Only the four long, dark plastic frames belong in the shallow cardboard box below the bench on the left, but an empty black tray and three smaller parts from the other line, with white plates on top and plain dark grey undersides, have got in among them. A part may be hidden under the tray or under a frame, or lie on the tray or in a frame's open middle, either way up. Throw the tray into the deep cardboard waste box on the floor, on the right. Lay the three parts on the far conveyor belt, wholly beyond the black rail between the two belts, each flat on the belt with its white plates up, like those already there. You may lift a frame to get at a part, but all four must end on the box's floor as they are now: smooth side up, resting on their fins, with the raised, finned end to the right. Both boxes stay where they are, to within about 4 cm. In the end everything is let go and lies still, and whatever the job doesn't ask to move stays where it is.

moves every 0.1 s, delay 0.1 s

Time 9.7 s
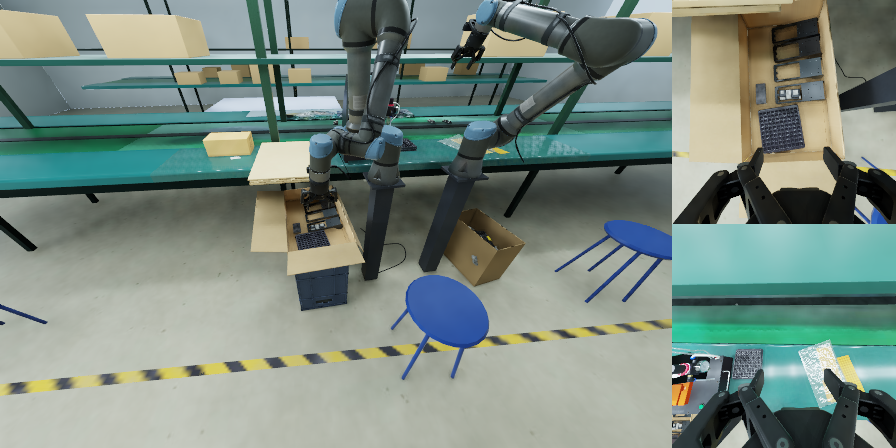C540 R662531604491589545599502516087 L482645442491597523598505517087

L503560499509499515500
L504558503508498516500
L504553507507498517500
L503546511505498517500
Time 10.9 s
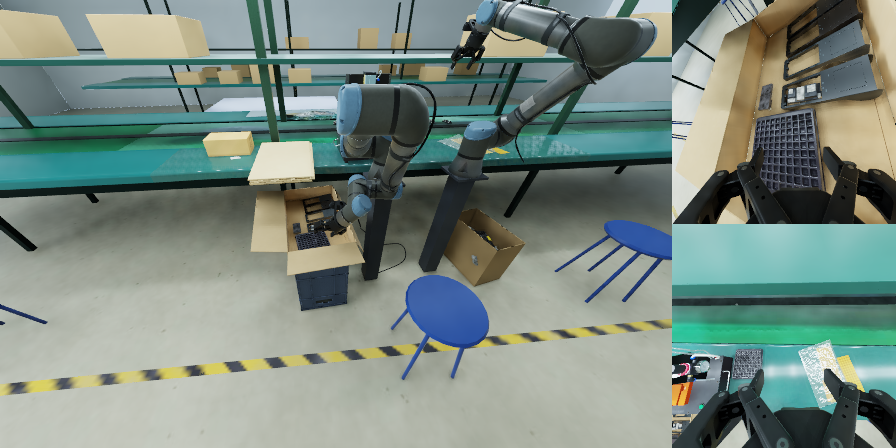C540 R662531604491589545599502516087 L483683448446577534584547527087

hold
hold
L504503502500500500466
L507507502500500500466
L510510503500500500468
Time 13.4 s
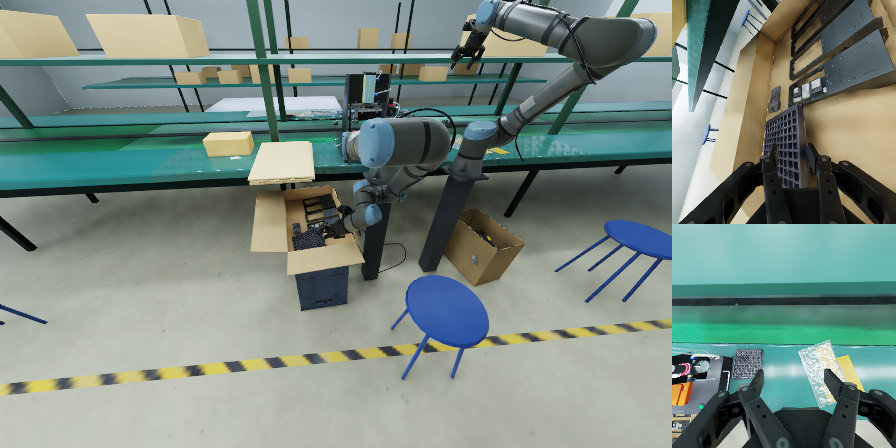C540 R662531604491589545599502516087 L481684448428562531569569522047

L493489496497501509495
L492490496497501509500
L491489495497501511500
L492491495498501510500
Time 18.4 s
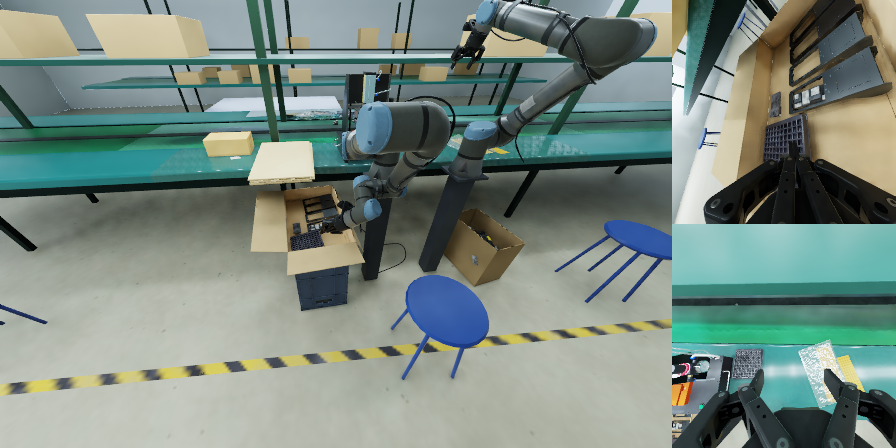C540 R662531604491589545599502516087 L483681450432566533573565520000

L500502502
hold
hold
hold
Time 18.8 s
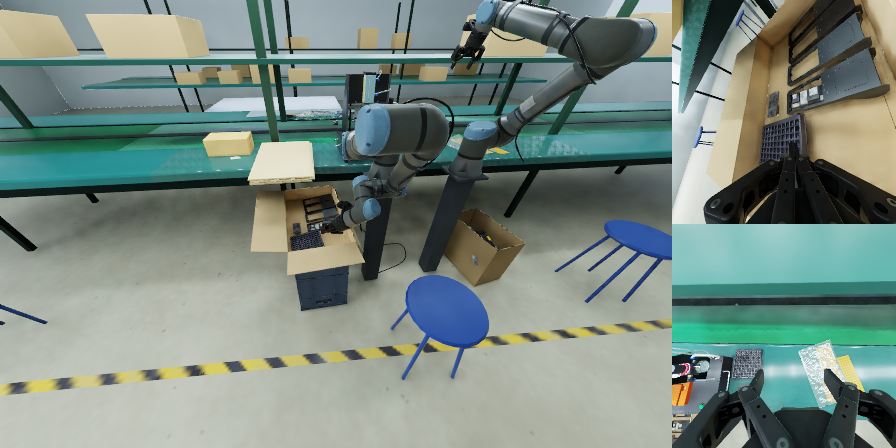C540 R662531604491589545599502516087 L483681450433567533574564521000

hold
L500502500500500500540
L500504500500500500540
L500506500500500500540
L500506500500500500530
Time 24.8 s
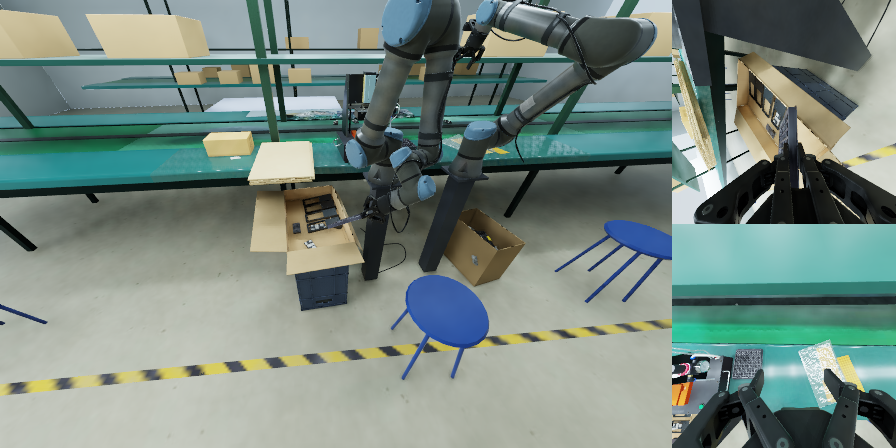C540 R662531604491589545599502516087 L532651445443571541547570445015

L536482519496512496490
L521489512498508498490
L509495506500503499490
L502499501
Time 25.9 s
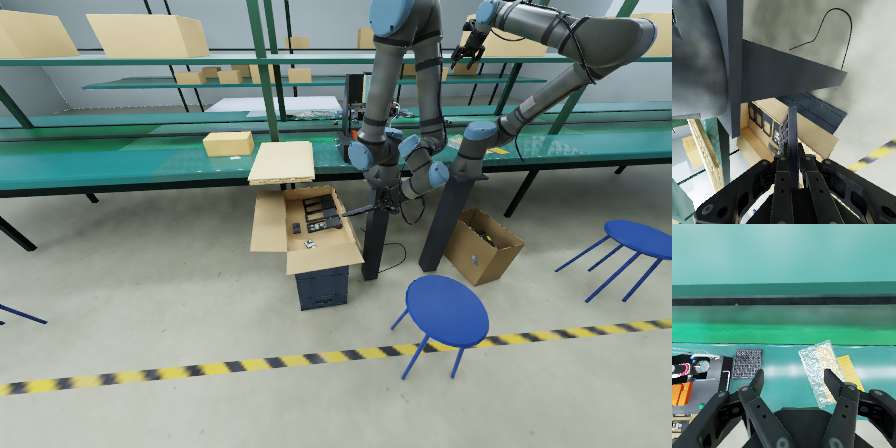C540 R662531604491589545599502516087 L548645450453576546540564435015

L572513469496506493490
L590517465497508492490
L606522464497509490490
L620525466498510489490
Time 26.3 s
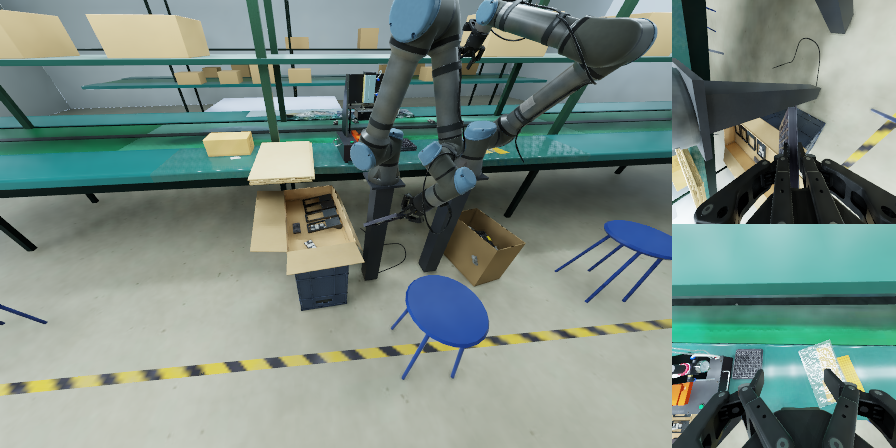C540 R662531604491589545599502516087 L576650438464582546540557429015

L632529471499510488490
L643532478500511488490
L651535487502511487490
L654537498504511486490
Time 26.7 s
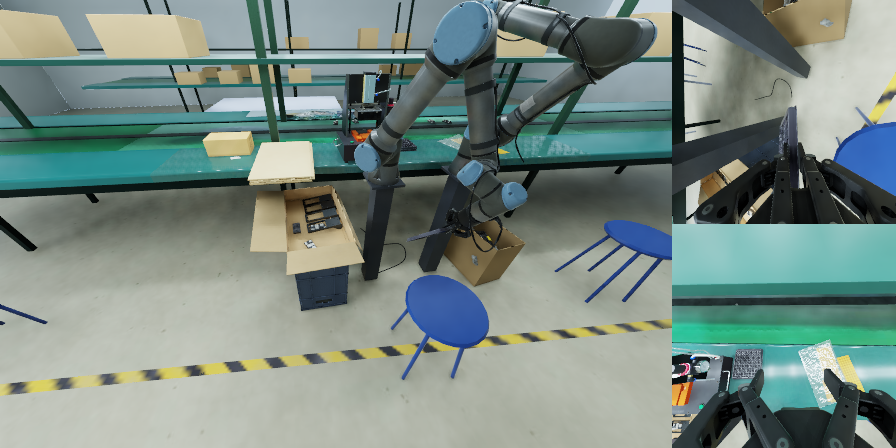C540 R662531604491589545599502516087 L626661428484586548538550423015

L654539509507510486490
L650540522508509486490
L643540535510508487490
L633539547512506488490
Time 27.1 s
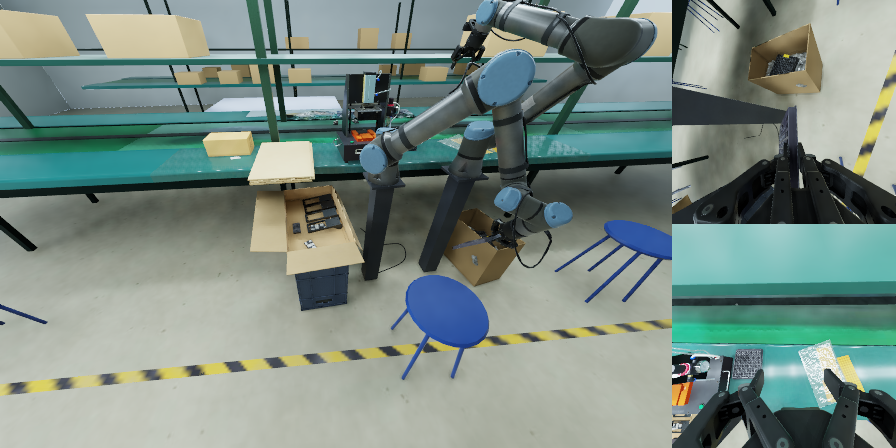C540 R662531604491589545599502516087 L682675431506583556538550422015

L620538556514505489490
L604536563515503490490
L588534568515502492490
L572531570515500493490
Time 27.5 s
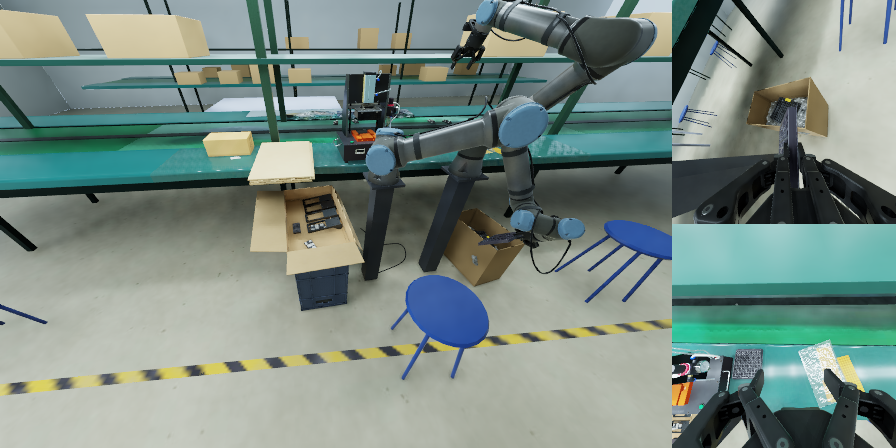C540 R662531604491589545599502516087 L726688452521570568541557429014

L557529570515499494490
L543525567514498495490
L530522561513497497490
L520518552511497498490
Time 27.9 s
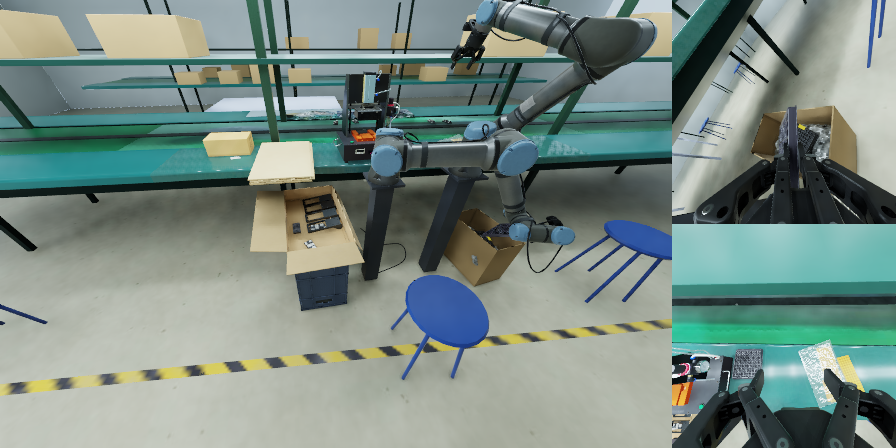C540 R662531604491589545599502516087 L747697477525554580546566441014

L512515543509497498490
L506510532507498499490
L502507520504499500490
L501503509
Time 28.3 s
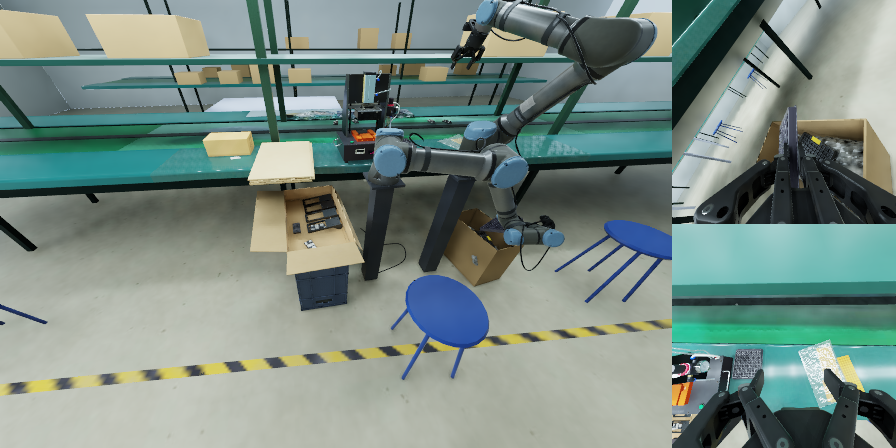C540 R662531604491589545599502516087 L752702491523545586550571450014

L500502503
hold
hold
hold
hold
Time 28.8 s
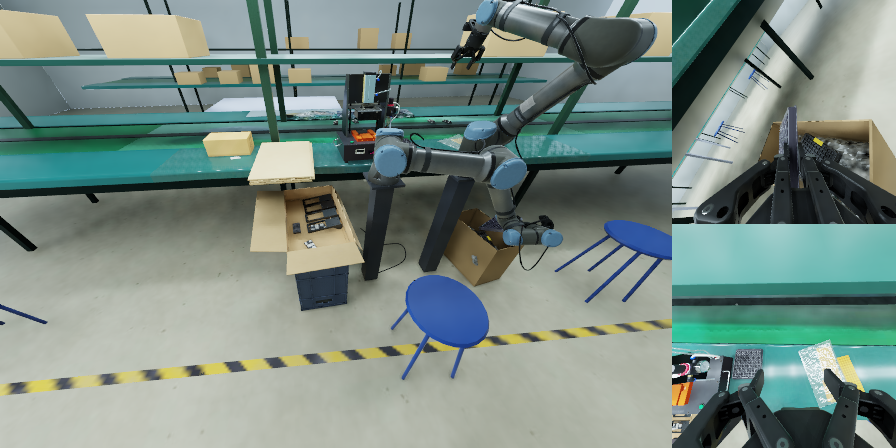C540 R662531604491589545599502516087 L752702492523544587549571450014

hold
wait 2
L501500501500500500540
L501500501500500500540
L502500502500500500540
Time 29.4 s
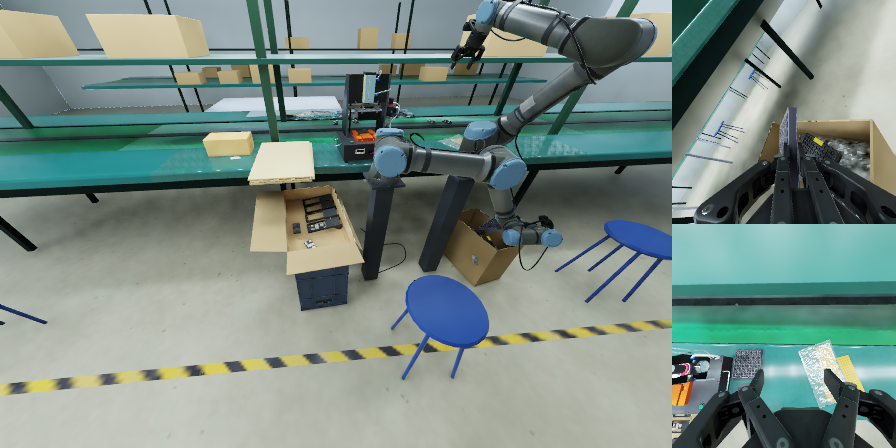C540 R662531604491589545599502516087 L752703493523544587549571450020

L502500501500500500535
L503500502500500499523
L502500501500500500510
hold
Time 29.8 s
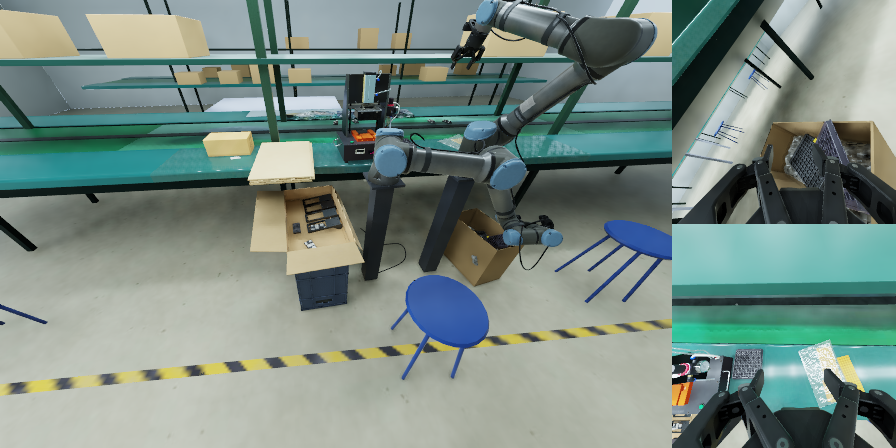C540 R662531604491589545599502516087 L753703493523544587550571450061

hold
hold
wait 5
L500499496
L498498485498502500500
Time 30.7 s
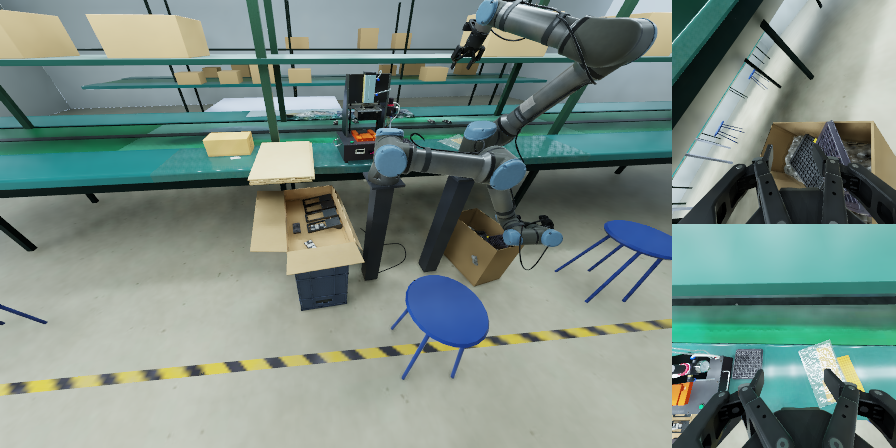C540 R662531604491589545599502516087 L753703493523544587549571450062

L494495468496504500500
L489491449493507501500
L483488433492509502500
L474486420490511503500
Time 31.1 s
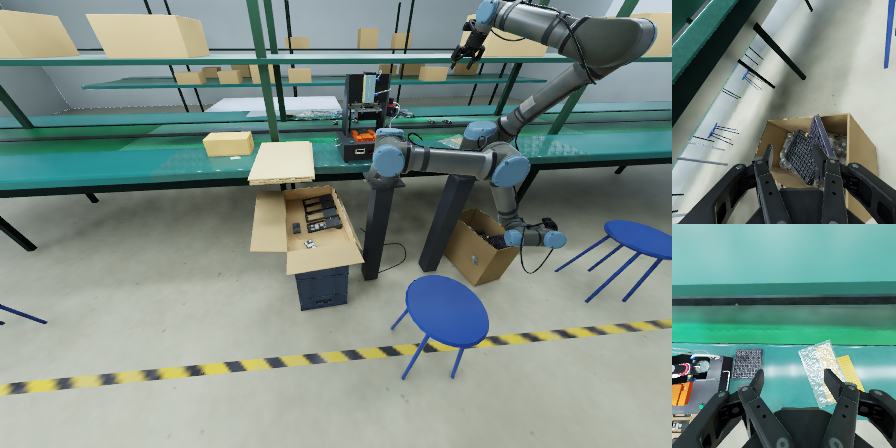C540 R662531604491589545599502516087 L750701481527550582545569444062

L463484411489512504500
L449481405487513505500
L436478402486514506500
L420476402486514507500
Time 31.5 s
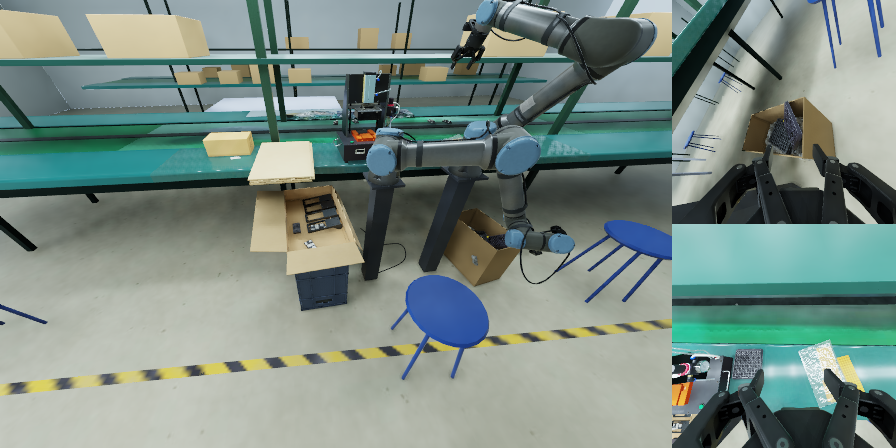C540 R662531604491589545599502516087 L735696449536563569531562428062

L407475406486514508500
L393473414486514510500
L382472424486515511500
L374472438487514511500
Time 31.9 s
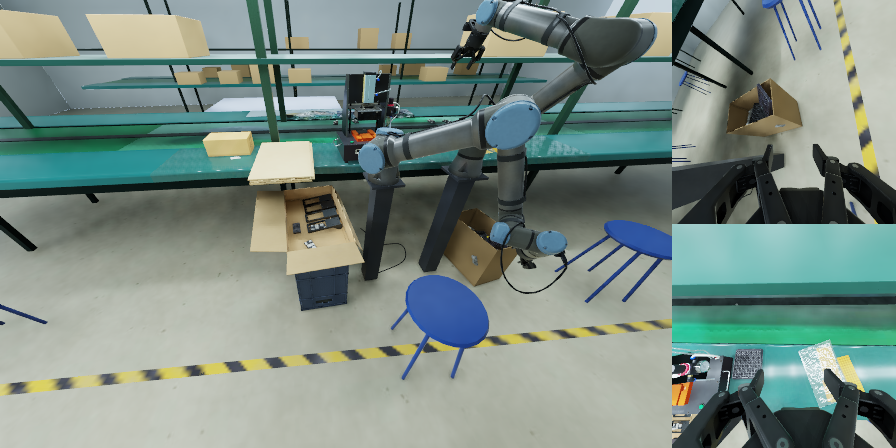C540 R662531604491589545599502516087 L699687415538578550510550414062

L369473451488513511500
L368473466490512512500
L370474480491511513500
L376477493492510512500
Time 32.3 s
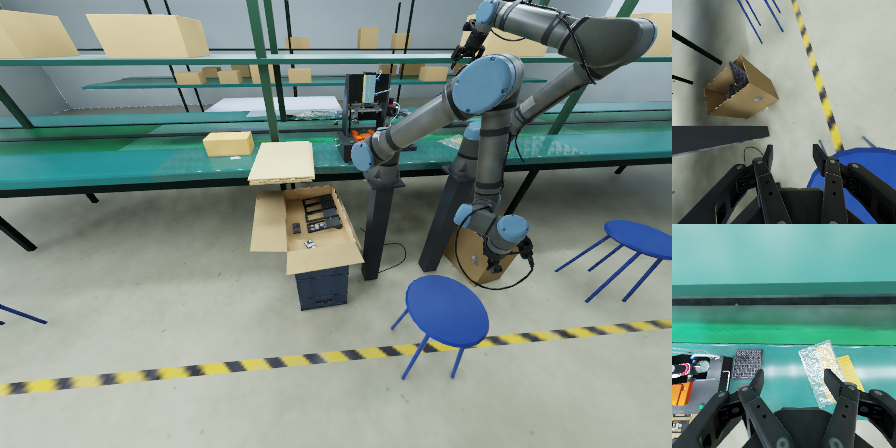C540 R662531604491589545599502516087 L651677399532589531489536408062

L386479503493509511500
L398482511494508510500
L413484515496507509500
L429488516497506508500
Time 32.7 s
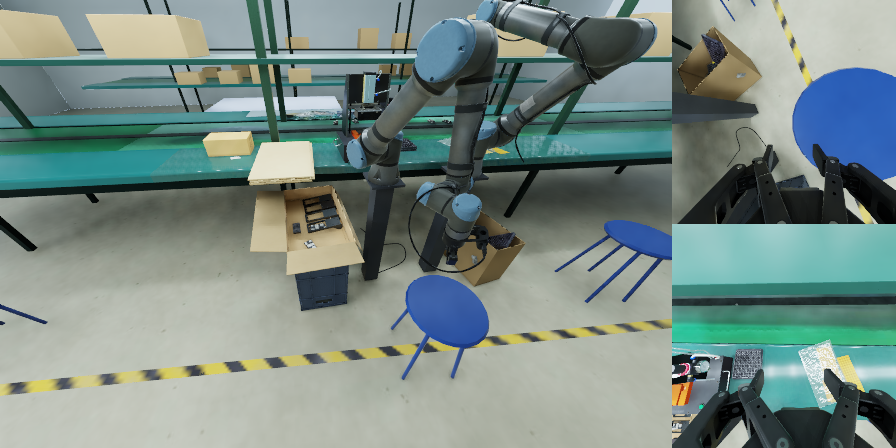C540 R662531604491589545599502516087 L610670400521596521474526407062

L449491513498504506500
L469495510498502504500
L487497504
L496499501
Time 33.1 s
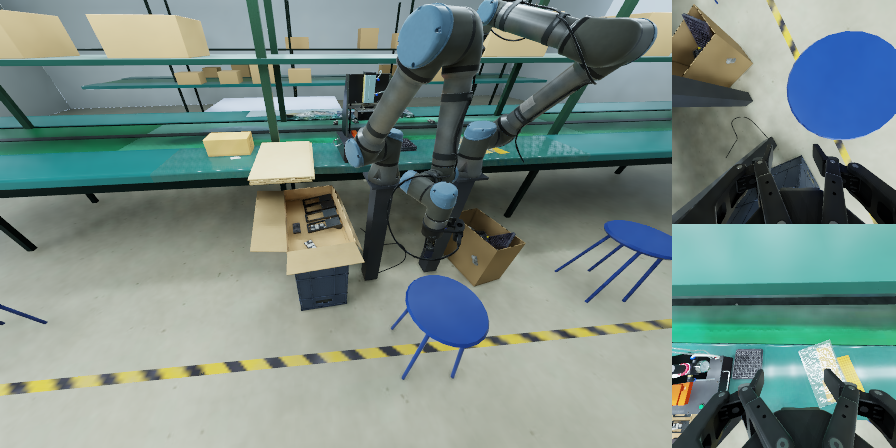C540 R662531604491589545599502516087 L593667405515597517468521408062

hold
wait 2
L492500498500501500500
L472502494499504502500
L443504491497507505500
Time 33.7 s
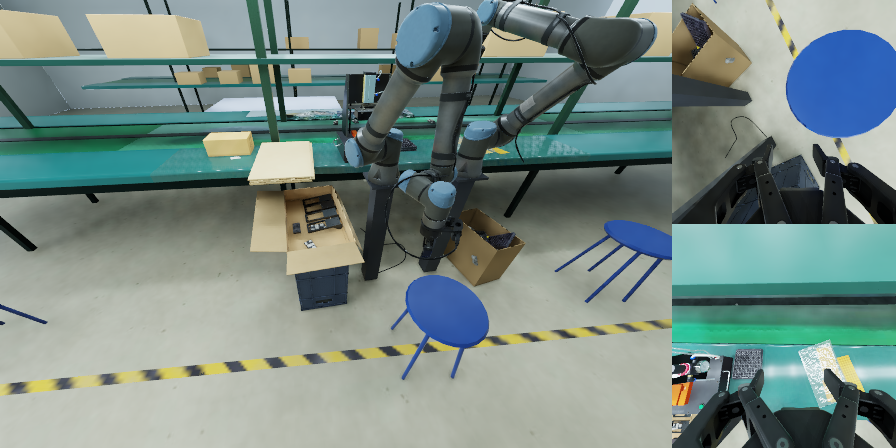C540 R662531604491589545599502516087 L590667404515597516467521408062

L414505492495510508500
L393504499494512511500
L379503511495514513500
L373502527497515514500
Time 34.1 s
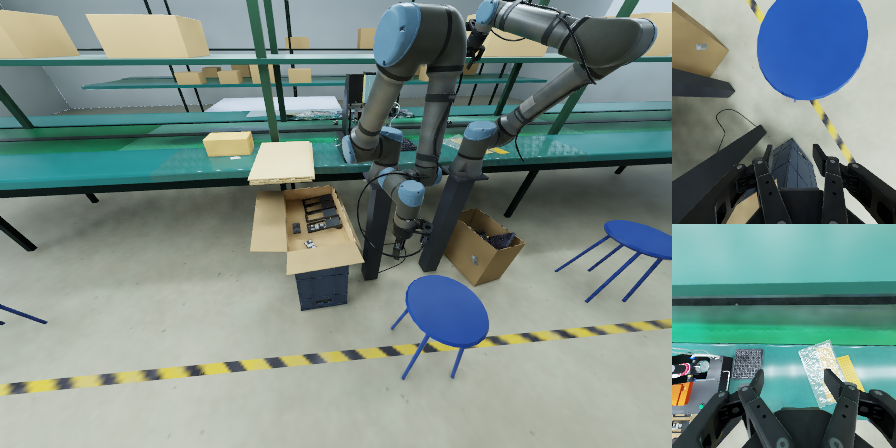C540 R662531604491589545599502516087 L558668402506599509454511412062

L375500542499516514500
L385497555501515514500
L402495561502514513500
L421494561503512511500
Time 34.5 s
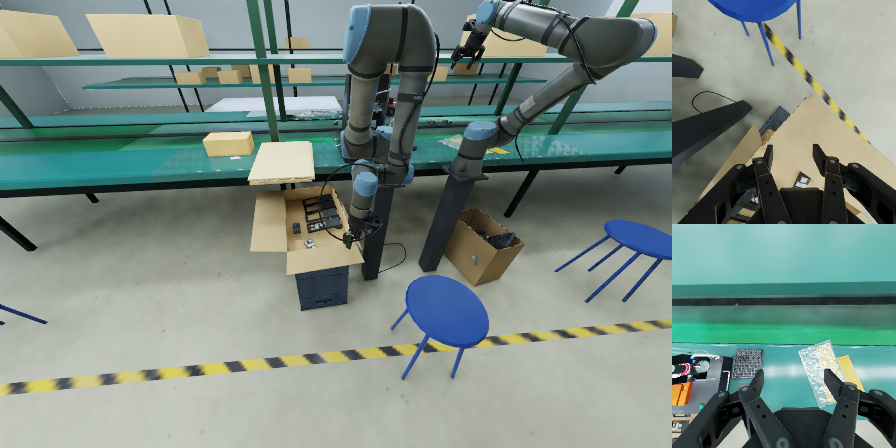C540 R662531604491589545599502516087 L514668418490599509436500423062

L443495552503509508500
L466496534502505505500
L487499515501502502500
L497500503
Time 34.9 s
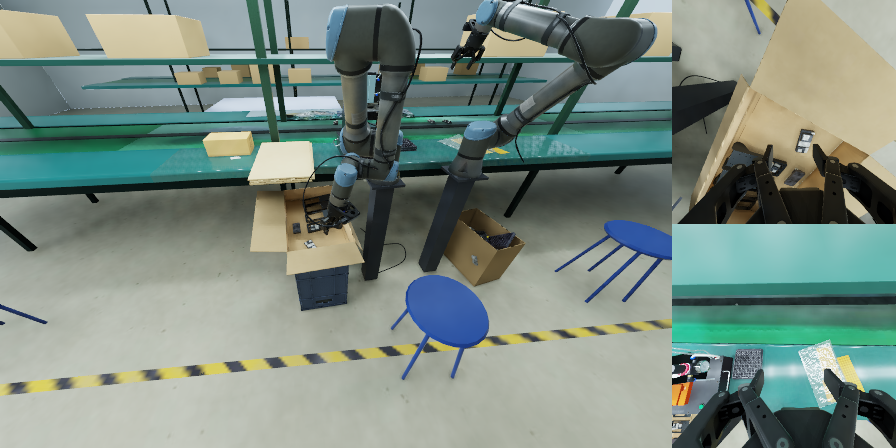C540 R662531604491589545599502516087 L495666435481597513429496430062

hold
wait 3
L488511499500504499500
L458536499501512497500
L430562505501519496500
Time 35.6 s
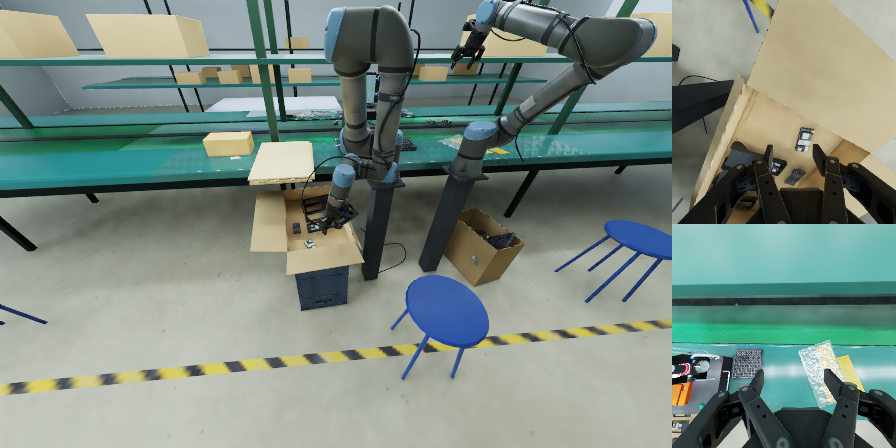C540 R662531604491589545599502516087 L491669435482597514426496432062

L434562512501518496500
L465535511500509498500
L491510504
hold
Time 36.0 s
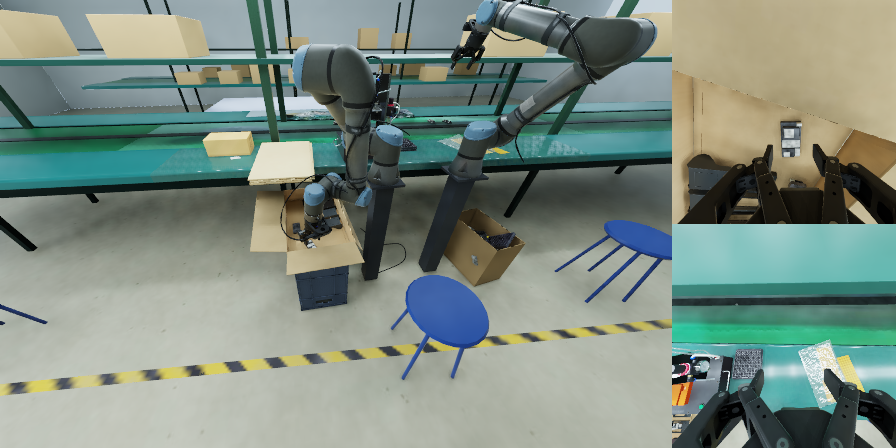C540 R662531604491589545599502516087 L472686438489598518416500446062

hold
hold
L501504499
L501507499
L501510498
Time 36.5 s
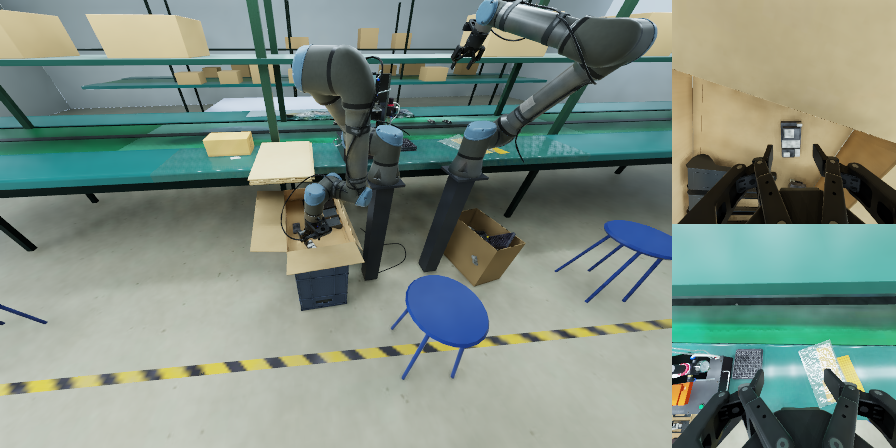C540 R662531604491589545599502516087 L472687438489598517416500446062

L501510498
L501513498
L501514499
L500516499
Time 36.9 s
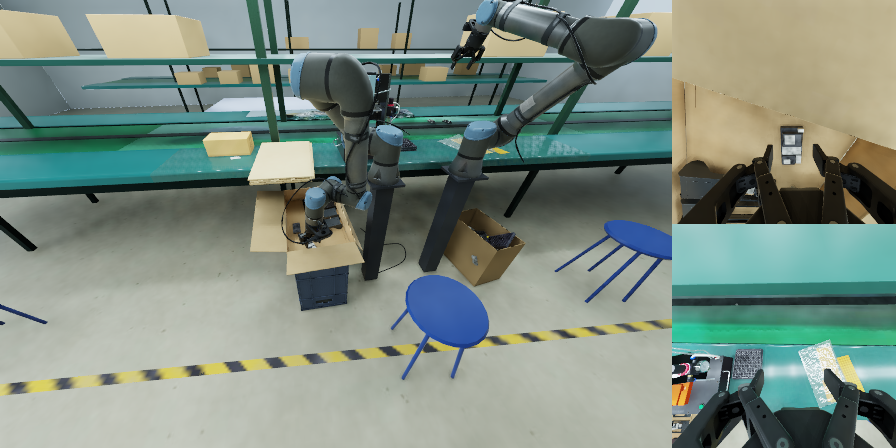C540 R662531604491589545599502516087 L473691437489598517416500446062

L500514499
L500511499
L500508500
L500508500
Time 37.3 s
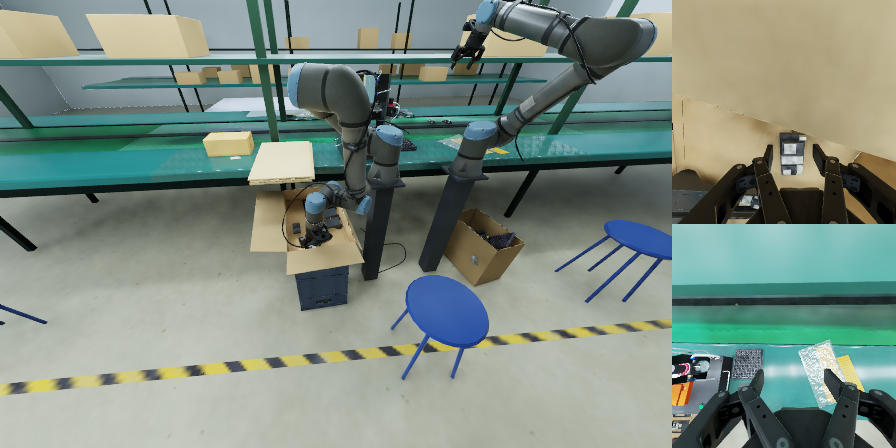C540 R662531604491589545599502516087 L473696437489598517416500446062

L500505500500501500460
L500502500500501500460
L500499500500501500460
L500499499500500500460
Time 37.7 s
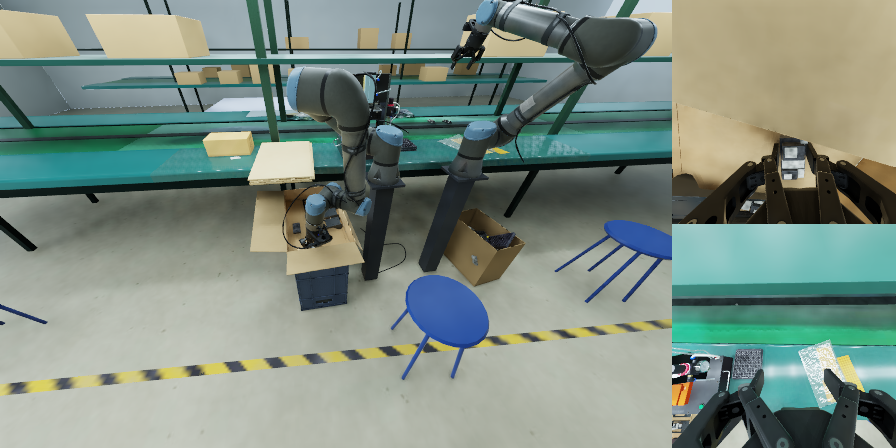C540 R662531604491589545599502516087 L473698437489598518415500447041

L500499499500500500461
L500500499500500500461
L500500499500500500461
hold
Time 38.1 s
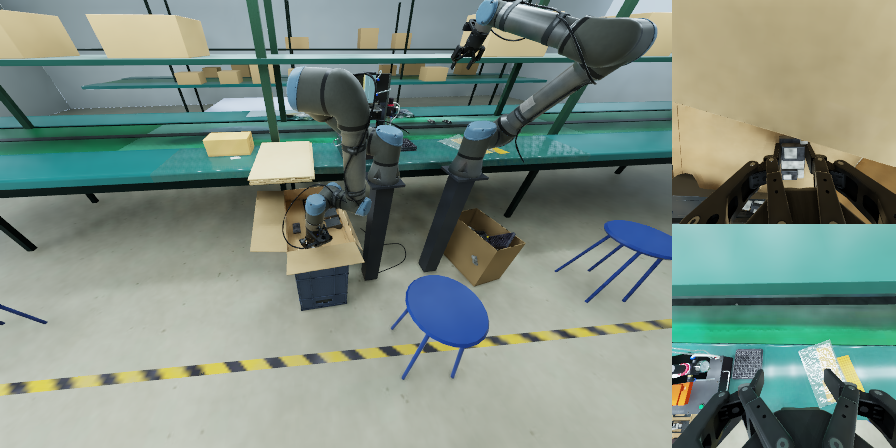C540 R662531604491589545599502516087 L473697437489598518415500447039

L500494500
L500488500
L500483500
L500484501
L500484500
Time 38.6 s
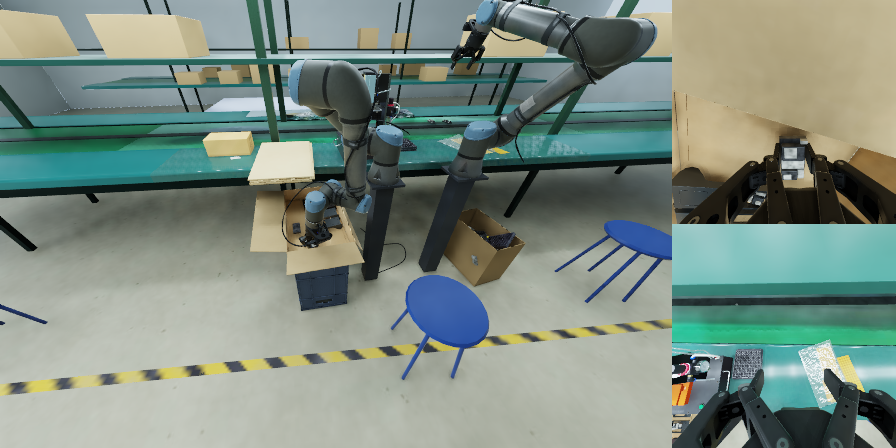C540 R662531604491589545599502516087 L473693437489598518415500447039

L500484501
L500490500
L500496501
hold
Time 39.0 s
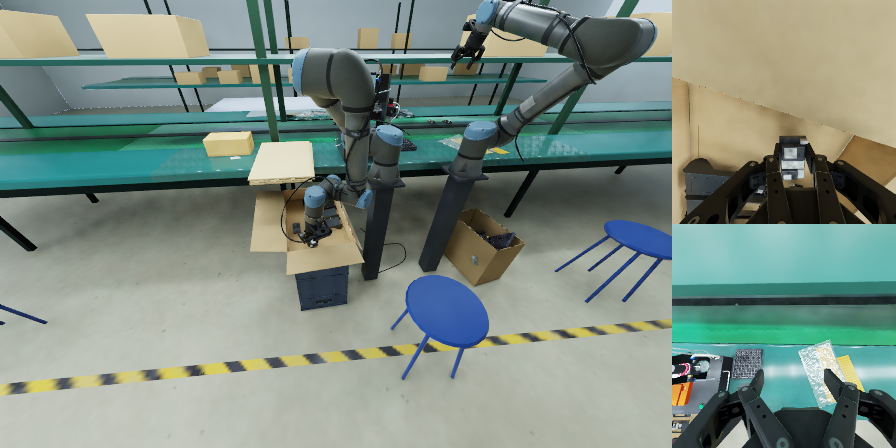C540 R662531604491589545599502516087 L473688437489598518415500447039

hold
R503502501
R510506506499501498500
R522513512497502496500
R535521517495504493500
R550528520494505492500
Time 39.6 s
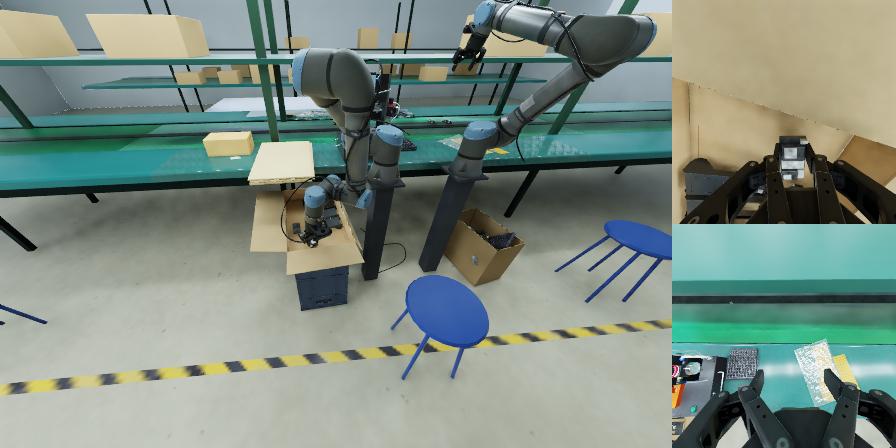C540 R667534607495590543599499514087 L473688437489598518415500447039

R563535519492506491500
R576543516489506491500
R588549509487506492500
R598555500486507494500
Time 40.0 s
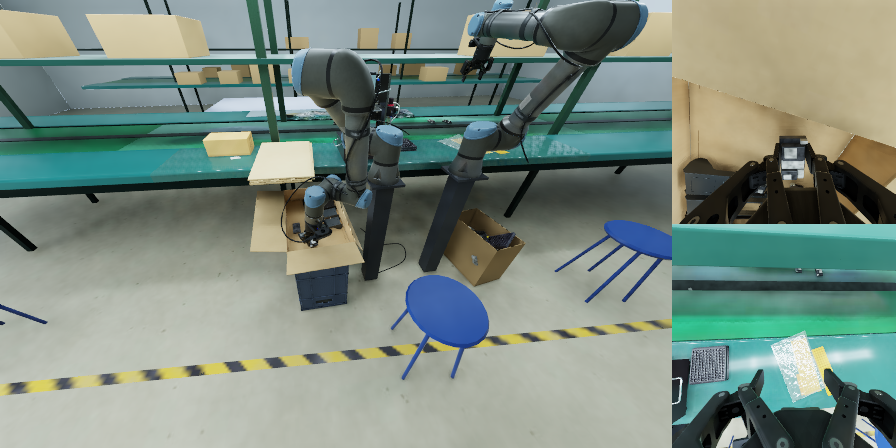C540 R691548613508594532599489507087 L473688437489598518415500447039

R606559487485507496500
R609565472484507497500
R609568456483507500500
R605570442484507502500
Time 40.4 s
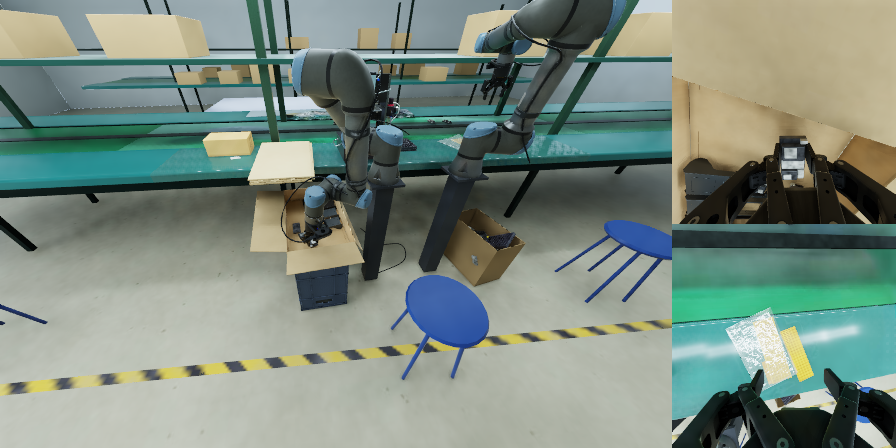C540 R730570607515598512599485501087 L473688437489598518415500447039

R598570429485506505500
R587569420487506507500
R574567413488506509500
R559563412490506509500
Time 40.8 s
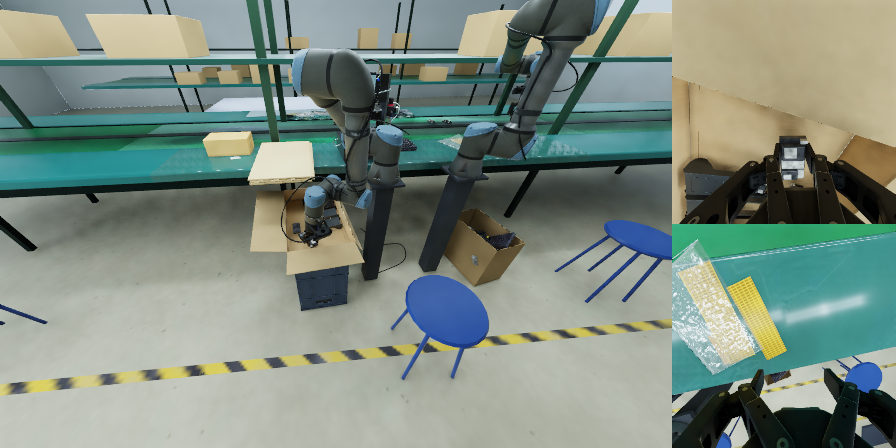C540 R765596581509599493599491496087 L473688437489598518415500447039

R546556415492505509500
R534548422494504508500
R523540434496503508500
R514529451498502506500
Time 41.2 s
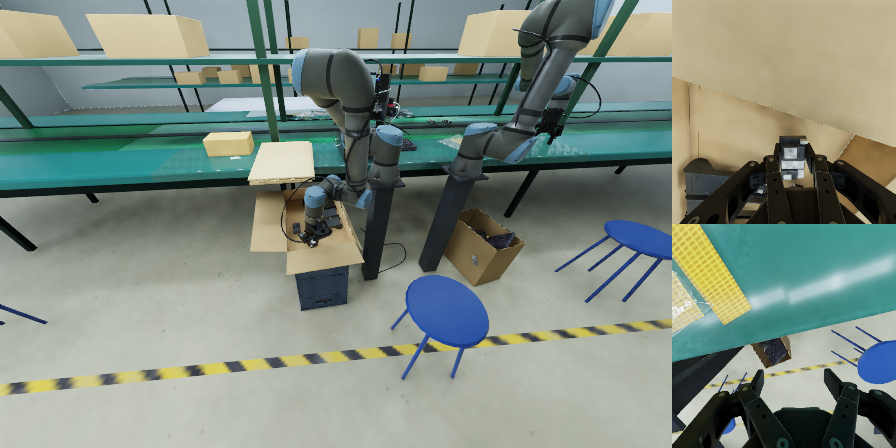C540 R782615551497598483599501490087 L473688437489598518415500447039

R507519470498502504500
R503508488
R500502497
R500500500
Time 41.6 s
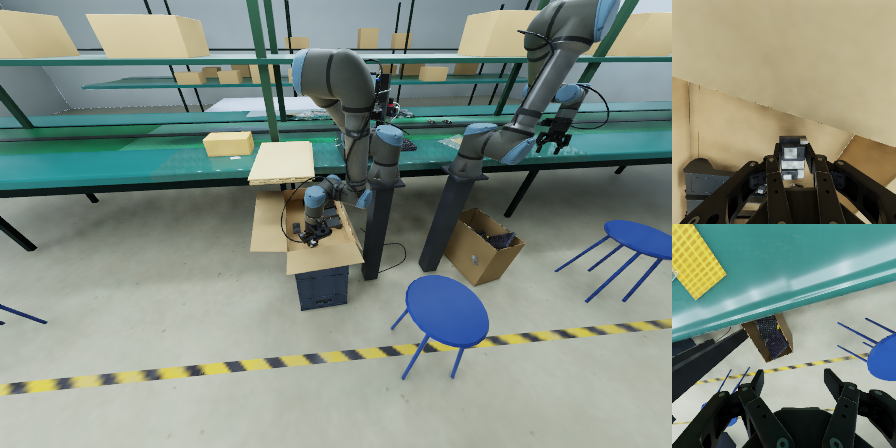C540 R784622540492598481599506488087 L473688437489598518415500447039

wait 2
R502505498501501500500
R506519492503504502500
R510541482505508504500
R513564472507513506500
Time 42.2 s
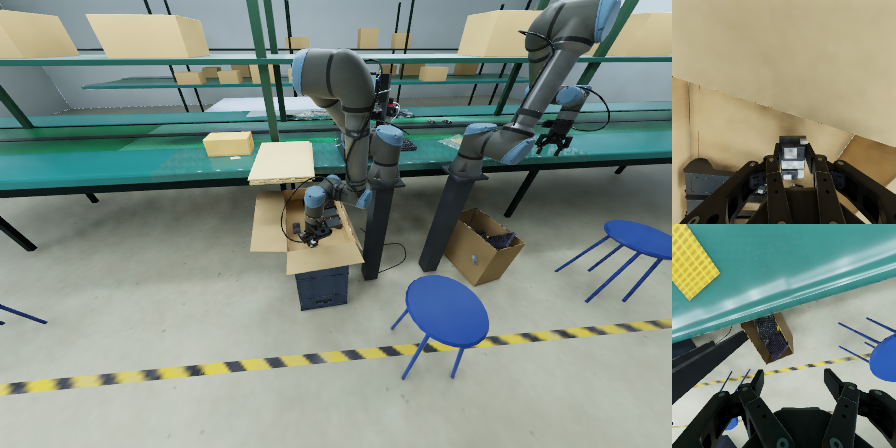C540 R786626538490598483599507485087 L473688437489598518415500447039

R514581462509516506500
R509594452511519506500
R502603444512521506500
R491607439513523506500
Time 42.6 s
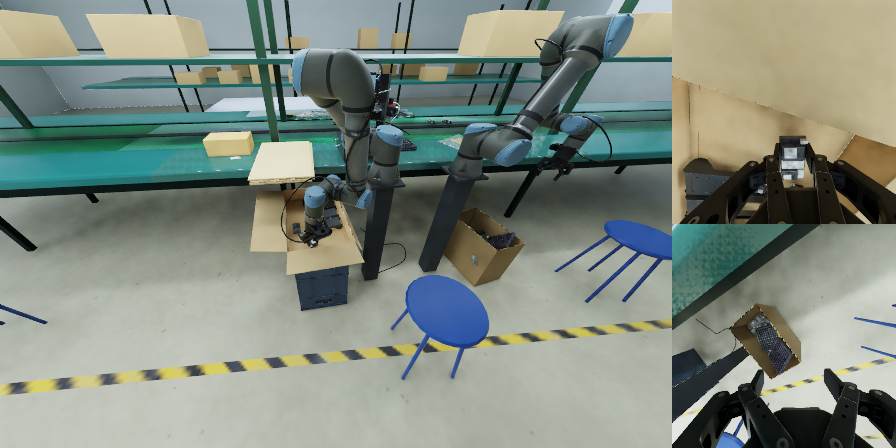C540 R790656524481598498592517466087 L473688437489598518415500447039

R480607438514523505500
R471601441514522504500
R462592448513520503500
R459579456512519502500
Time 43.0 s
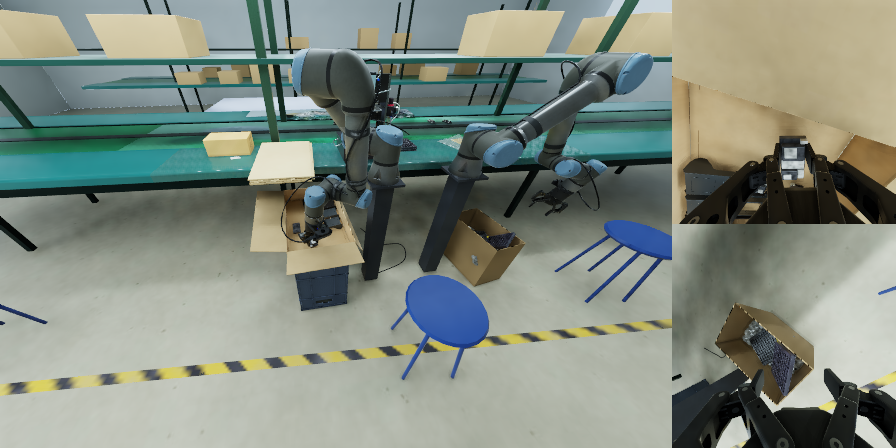C540 R783694502478595521578530445087 L473688437489598518415500447039

R460564466511516501500
R466547476508512500500
R478528487505507500500
R490512495502503500500
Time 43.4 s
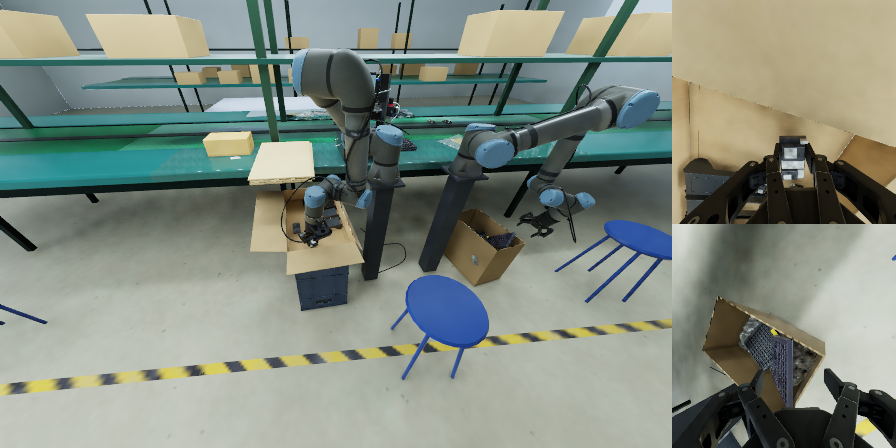C540 R770716490483591537566538436087 L473688437489598518415500447039

R497503499
hold
hold
hold
R498506503500500500460
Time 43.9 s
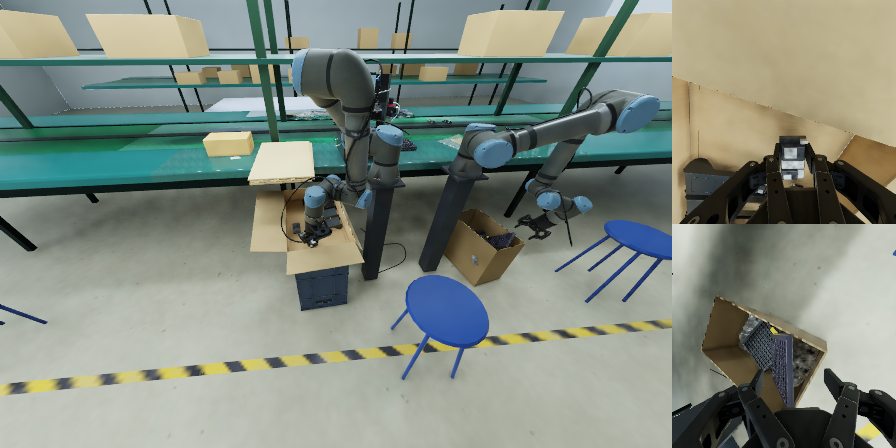C540 R768718489483591538565539435087 L473688437489598518415500447039

R496511506500500501460
R497510506500500501460
R497509506500500501473
R496511506500500500490
